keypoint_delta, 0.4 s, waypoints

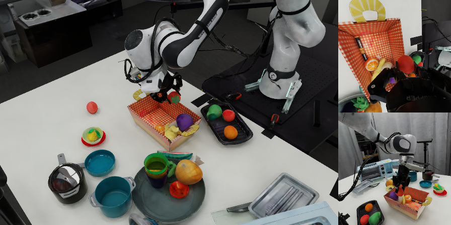R 21 722 881, 37 89 28, 76 -46 45, 46. Camera 878, 0 67 74, 100 -1 0

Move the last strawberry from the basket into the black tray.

R685512503498494486446542432
